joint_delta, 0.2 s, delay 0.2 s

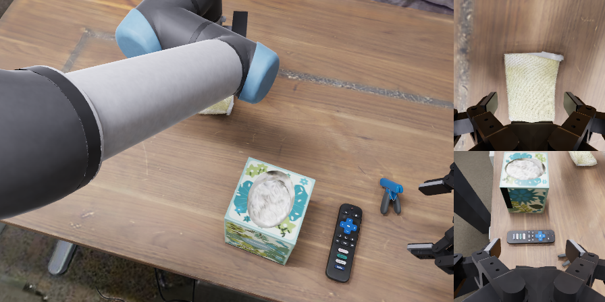R joints -212 -99 124 -97 -59 -121, 413 -200 192, 6 57 -82, 99 -11 0, 85. L joints -198 -58 93 -125 -90 62, 654 182 51, -1 0 -100, -98 -18 1, 85. Camera 150 -2 759, 46 13 -88, 26 -97 0

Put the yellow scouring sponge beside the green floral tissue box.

R500500500500500500501 L499526513462501499501
